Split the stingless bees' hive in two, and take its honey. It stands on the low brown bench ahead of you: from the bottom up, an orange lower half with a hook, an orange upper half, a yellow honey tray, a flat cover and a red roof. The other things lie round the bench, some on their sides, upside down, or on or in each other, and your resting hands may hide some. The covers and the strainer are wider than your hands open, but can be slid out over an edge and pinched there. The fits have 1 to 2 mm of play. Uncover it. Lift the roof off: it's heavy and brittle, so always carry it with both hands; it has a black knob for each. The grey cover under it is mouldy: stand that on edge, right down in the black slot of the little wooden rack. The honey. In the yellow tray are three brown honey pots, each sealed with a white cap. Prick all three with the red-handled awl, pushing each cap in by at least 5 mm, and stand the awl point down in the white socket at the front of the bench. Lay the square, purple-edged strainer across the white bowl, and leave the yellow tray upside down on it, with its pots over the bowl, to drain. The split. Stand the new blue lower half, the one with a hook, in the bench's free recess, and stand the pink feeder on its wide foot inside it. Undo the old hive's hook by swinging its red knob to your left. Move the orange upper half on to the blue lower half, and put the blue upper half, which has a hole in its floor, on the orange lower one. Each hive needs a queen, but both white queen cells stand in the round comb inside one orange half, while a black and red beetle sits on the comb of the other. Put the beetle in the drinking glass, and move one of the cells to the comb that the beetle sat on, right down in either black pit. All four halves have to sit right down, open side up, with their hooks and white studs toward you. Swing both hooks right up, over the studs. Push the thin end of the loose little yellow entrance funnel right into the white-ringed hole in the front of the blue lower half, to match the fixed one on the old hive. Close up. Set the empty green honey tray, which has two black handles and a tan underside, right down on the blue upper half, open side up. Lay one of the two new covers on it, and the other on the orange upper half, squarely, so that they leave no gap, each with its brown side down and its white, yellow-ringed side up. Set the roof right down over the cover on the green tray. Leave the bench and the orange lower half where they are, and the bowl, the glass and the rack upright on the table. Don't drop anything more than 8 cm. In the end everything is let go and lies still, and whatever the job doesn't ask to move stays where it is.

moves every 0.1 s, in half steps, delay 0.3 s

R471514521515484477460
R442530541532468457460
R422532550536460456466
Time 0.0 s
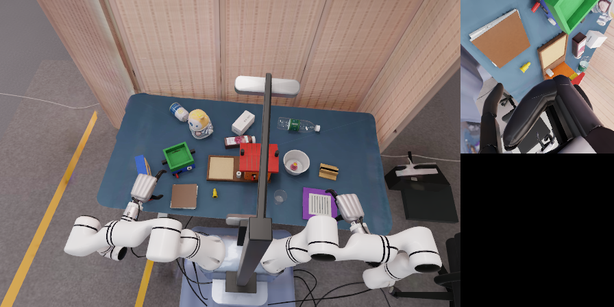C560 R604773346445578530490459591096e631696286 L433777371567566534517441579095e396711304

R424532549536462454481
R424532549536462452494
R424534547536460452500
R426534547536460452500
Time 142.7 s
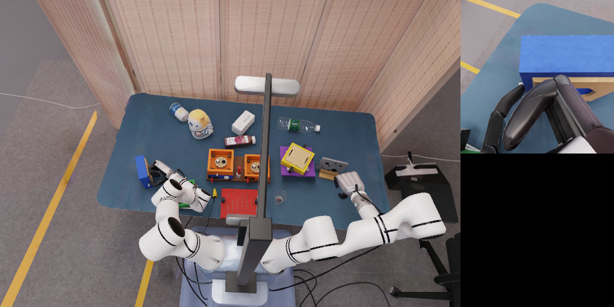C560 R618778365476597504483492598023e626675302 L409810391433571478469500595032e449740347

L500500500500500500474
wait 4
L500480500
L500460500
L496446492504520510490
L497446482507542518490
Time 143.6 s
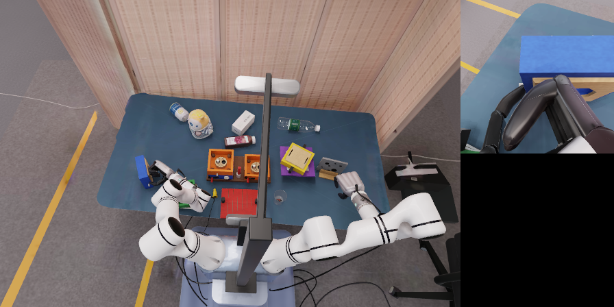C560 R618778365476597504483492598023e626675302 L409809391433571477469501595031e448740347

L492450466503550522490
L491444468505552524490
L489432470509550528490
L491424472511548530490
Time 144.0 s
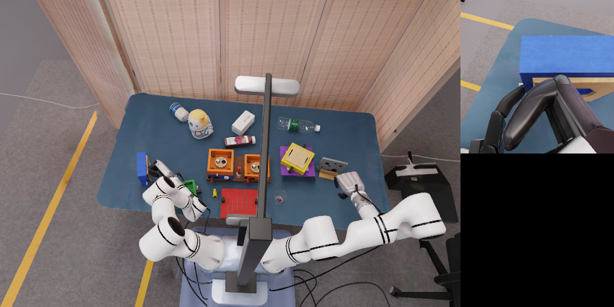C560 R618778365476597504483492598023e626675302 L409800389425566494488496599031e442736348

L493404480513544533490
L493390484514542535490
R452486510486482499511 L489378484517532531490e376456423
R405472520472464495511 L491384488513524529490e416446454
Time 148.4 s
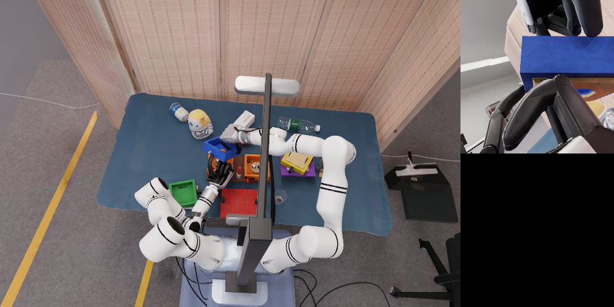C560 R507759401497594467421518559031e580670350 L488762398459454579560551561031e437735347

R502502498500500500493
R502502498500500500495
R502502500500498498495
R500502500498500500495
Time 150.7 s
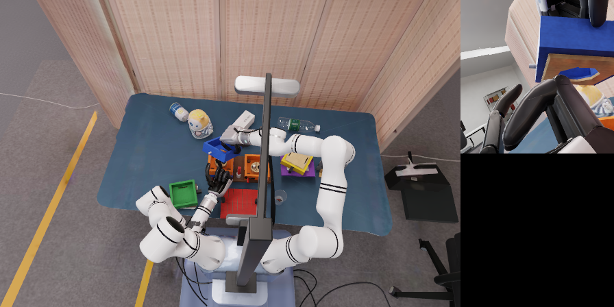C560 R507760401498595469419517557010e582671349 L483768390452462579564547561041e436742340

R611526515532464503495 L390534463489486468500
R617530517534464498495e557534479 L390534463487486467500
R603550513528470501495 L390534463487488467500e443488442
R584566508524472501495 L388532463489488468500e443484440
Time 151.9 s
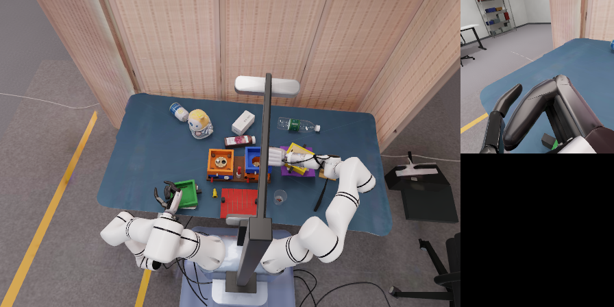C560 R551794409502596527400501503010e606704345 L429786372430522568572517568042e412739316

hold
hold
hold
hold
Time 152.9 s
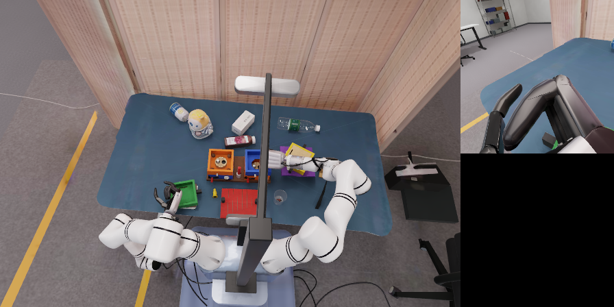C560 R551798409501596527400501502010e605709345 L429786372430522568571517568042e411739315

R498508502
R498508502
R500504500
hold
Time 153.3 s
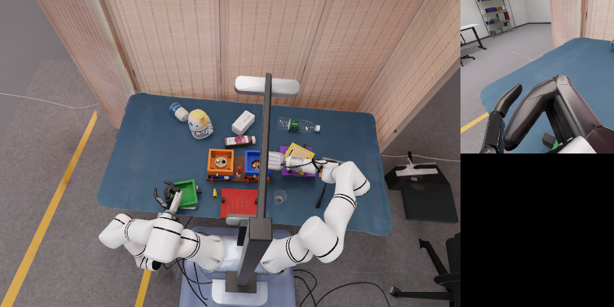C560 R551800409501596527400500504010e605711345 L429786372430522568571517568042e411739315

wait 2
R500500500500500500531
R500500500500500500531
R500500500500500500517
hold
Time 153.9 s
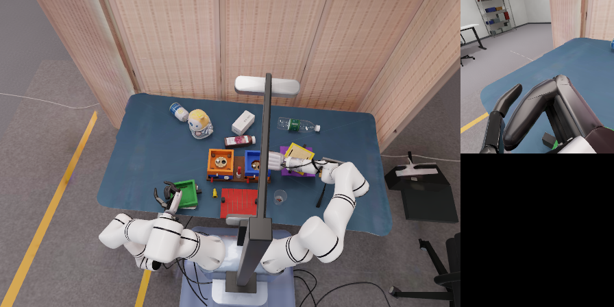C560 R551801409500596527400499504012e605712345 L429786372430522568571517568042e411739315

hold
hold
hold
R500472492 L506510496479506485483
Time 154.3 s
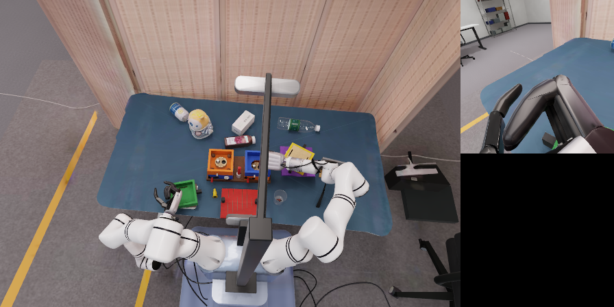C560 R551801409500596527400499504028e605712345 L429786372430522568571517568042e411738315

R499442484 L512522491457514472483
R527448477502508500500 L514522491449518468493
R553472466502516502500 L512522493449518468500
R576482447498522502500 L512522493449518470500
R585476438500524504500 L512520493451518472500
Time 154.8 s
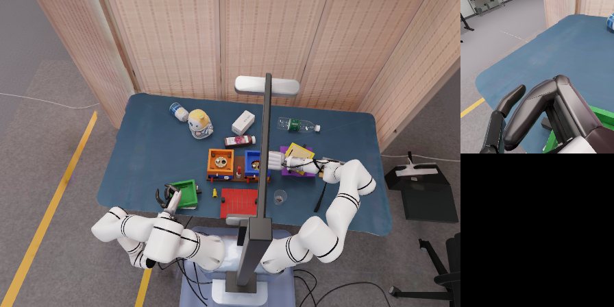C560 R551794406500596527400499504028e609706342 L430789371439545565578519560031e407729320

R591476434500524504500 L510520494451518472500
R591478432498524504500 L508522494451520472500
R589482432500524506500 L506522496453522474500
R591488432500526506500 L506522498455522474500
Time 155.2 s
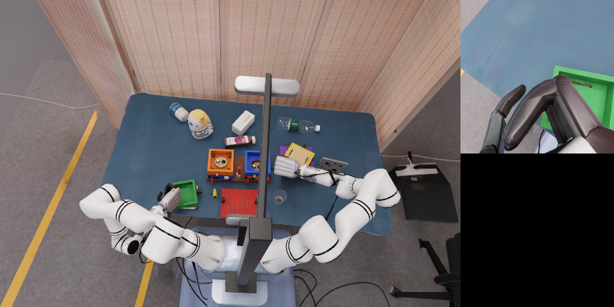C560 R566789394502596528402497518028e621698330 L434795369463580547589516543031e405710332

R591494430498526504500 L506522500455520472500
R591496428500524504500 L506524500455520472500
R589498428500524504500 L506530502477516485500
R591500428500522504500 L502534506500510500500
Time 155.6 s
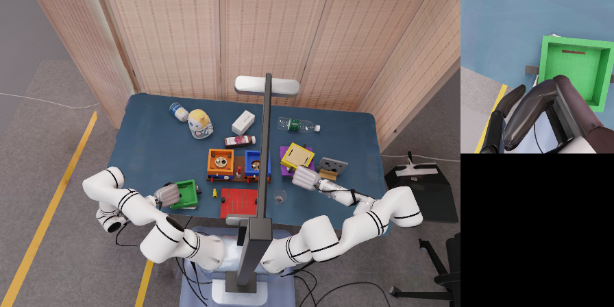C560 R585786380504596527406494535028e628694313 L436800366490598514596506528031e411700340

R552498460500512502500 L504524496
R513500487 L502508500
R496496502
hold
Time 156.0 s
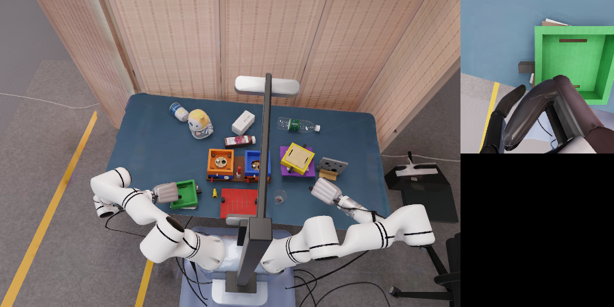C560 R603786366506596526413492549028e631693301 L437806367499600500598501520031e413705343

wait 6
L502512500
L502522500
L502524498
L500514498
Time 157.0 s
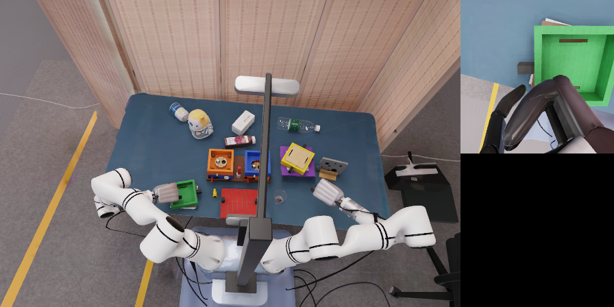C560 R603786365506596526414492550028e631693300 L437807367499600501598500520031e413707343

L500512498
L500514500
L500516500
L498516500
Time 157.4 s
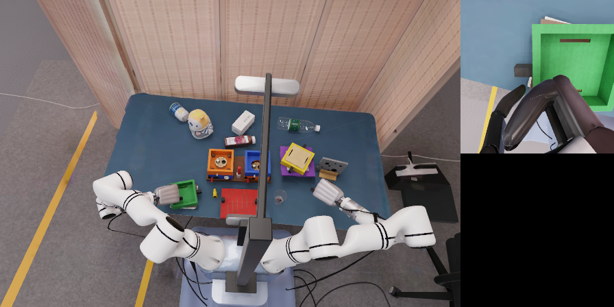C560 R603786365506596526414492550028e631693300 L437810367500600501598500520031e413710342

L498516500500500498500
L500510500
L500504500500500500471
L500500500500500500471
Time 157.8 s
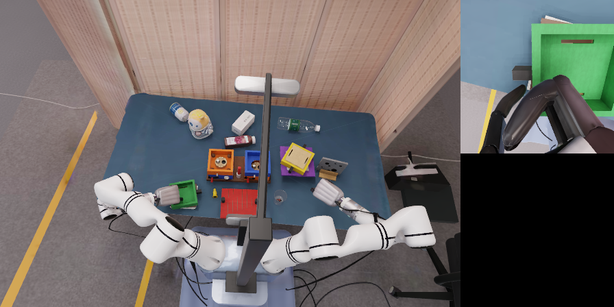C560 R603786365506596526414492550028e631693300 L437813367500600500598500520031e413713341

L500500500500500500495
L500500500500500500495
L500500500500500500495
hold
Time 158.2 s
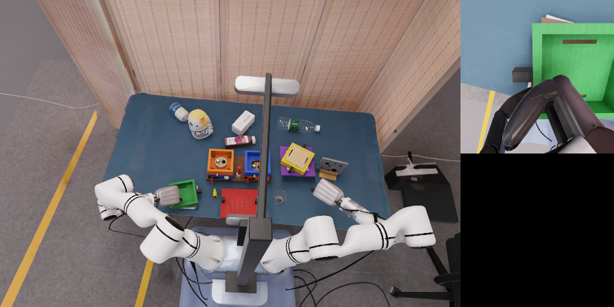C560 R603786365506596526414492550029e631693300 L437814367501600500598499520009e413713341

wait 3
L500480500
L500460500
L512438507500504502495
L525428513
L539410520500506500495
L543396520500508500495
L551402526502508500495
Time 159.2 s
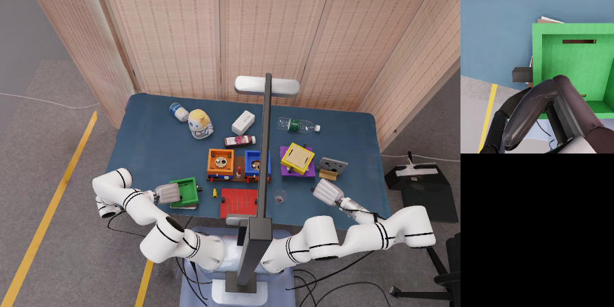C560 R603786365506596526414492550029e631693300 L439805367500600500598500519009e414705344

L555418530502506502495
L570444533500506502495
L582460538500506502495
L598480544502508500495
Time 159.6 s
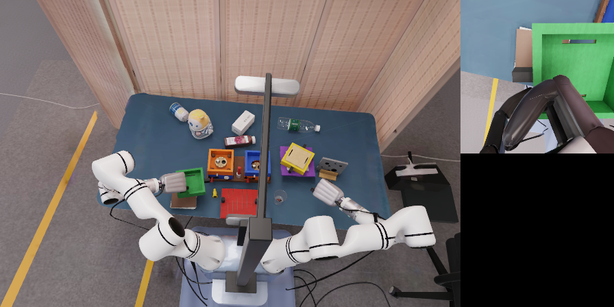C560 R603786365506596526414492550029e631693300 L449787372501600500599499514009e421687348

L610490549502508500495e551478518
L614498545500508500495e553486520
L614498547502510500495
L614500545500510500495
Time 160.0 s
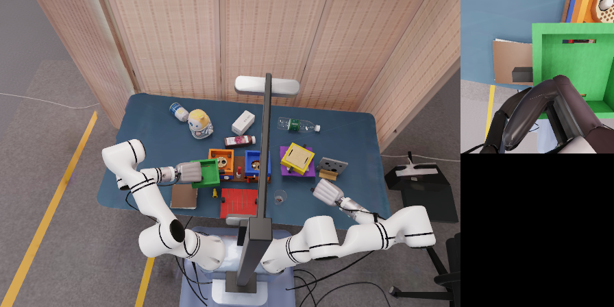C560 R603786365506596526414492550029e631693300 L466780380500600500599500511009e432677352

L614500547500510500495
L614500549502510500495
L614504549502510500495
L612514547502510502495
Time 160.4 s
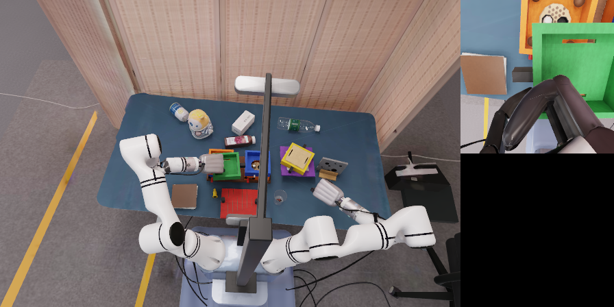C560 R603786365506596526414492550029e631693300 L489780390501600499600499506009e444676356

L610524547504510502495
L592528538502508500495
L573528529502506500495
L539532516
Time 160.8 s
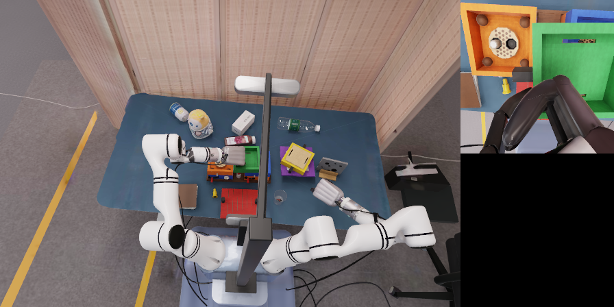C560 R603786365506596526414492550029e631693300 L512782400501600500600499500009e458680359

L514534505
L500524500
L498508500
hold
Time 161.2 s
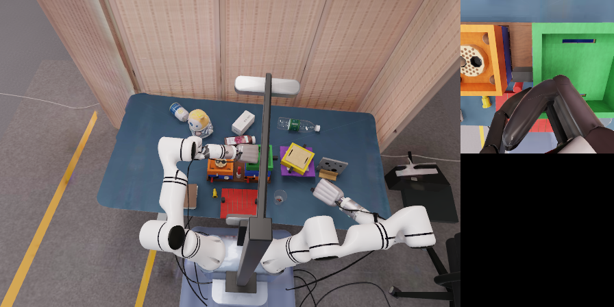C560 R603786365506596526414492550029e631693300 L524788404501600500600499497009e466688361

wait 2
L498504504
L498510504500502498495
L498512502
L496514500
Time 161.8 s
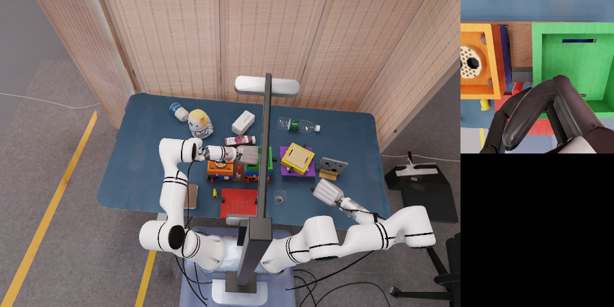C560 R603786365506596526414492550029e631693300 L524790405501600500600499497009e466691361

L498514500
L498514498
L498508498
hold
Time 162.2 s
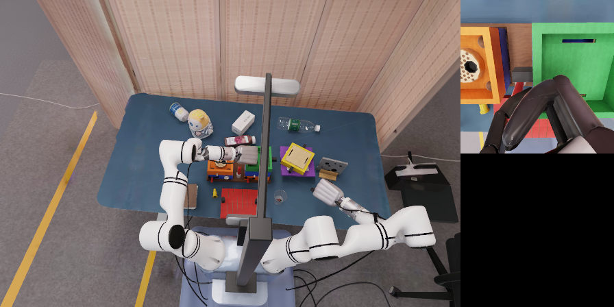C560 R603786365506596526414492550029e631693300 L524792405502600500600498496009e465693362

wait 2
L498502500502502502531
L498502500500502502531
L500500498500500500517
L502498500502500500505
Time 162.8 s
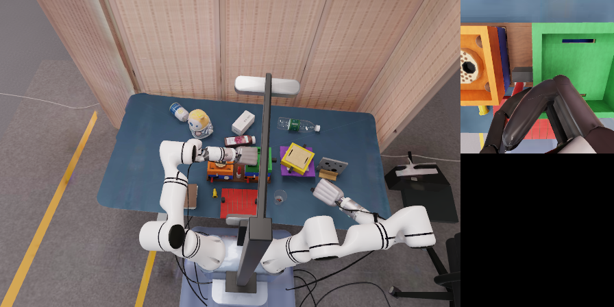C560 R603786365506596526414492550029e631693300 L523793405502600501600498496011e465695362

hold
hold
hold
L500470502
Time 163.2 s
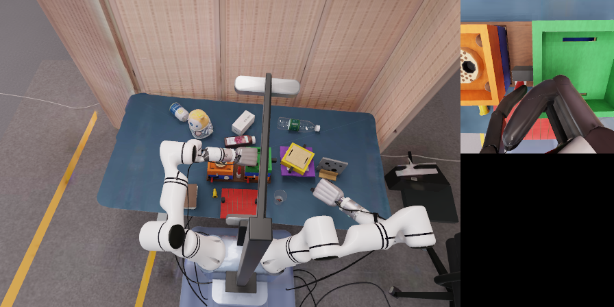C560 R603786365506596526414492550029e631693300 L523793405501600501600499495027e465694362

L500440500
L486434499492492498540
L468444493484482499540
L434466491480474501531
L411482486476470499517
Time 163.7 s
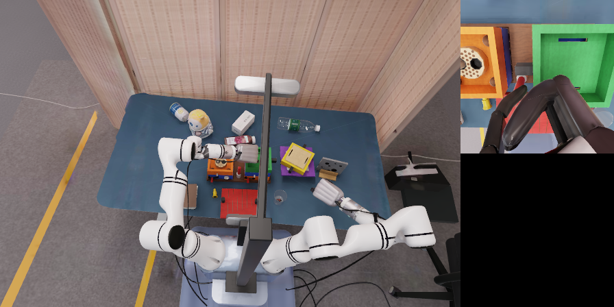C560 R603786365506596526414492550029e631693300 L523786405502600499600498497037e465688361

L389496481470466499509
L379500477468462499505
L377502479470462499500
L377504477468462499500
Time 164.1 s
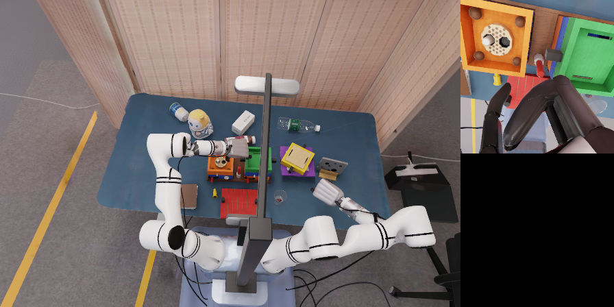C560 R603786365506596526414492550029e631693300 L510779402505598483599498516074e459678359

L381516479468462499500
L383528481470464499500
L393550481470464499500
L401568482470464499500
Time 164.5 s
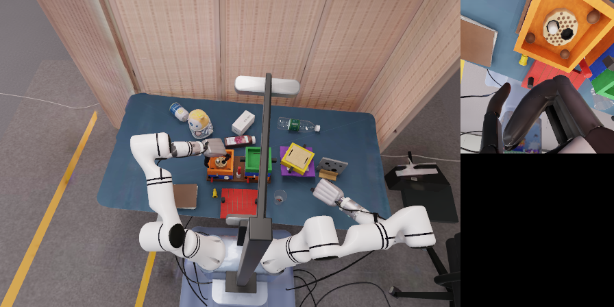C560 R603786365506596526414492550029e631693300 L486780397514591462590504543075e449675357

L411584478468464499500
L413592480468464501500
L415594480468466499500
L415594480468466499500
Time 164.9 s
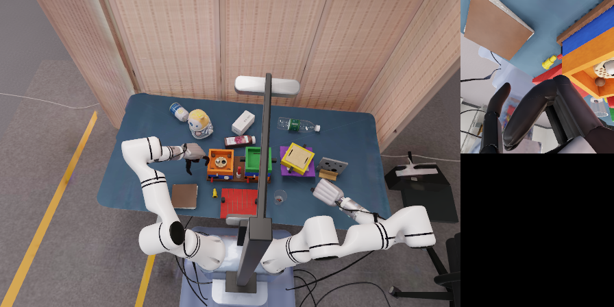C560 R603786365506596526414492550029e631693300 L466790394528580448576515564075e441684357

L427578479474472501500
L441564483480480501500
L469544481490490500500
L489534474
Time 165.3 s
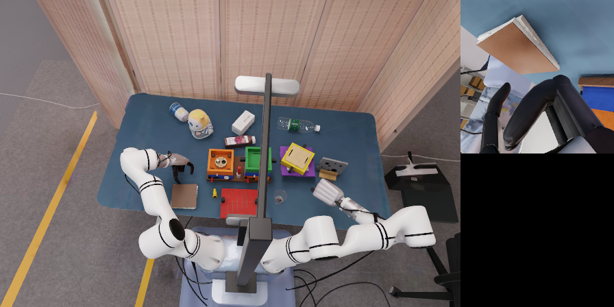C560 R603786365506596526414492550029e631693300 L449807391545566440557531577075e434701357

L501516484
L502506492
hold
hold
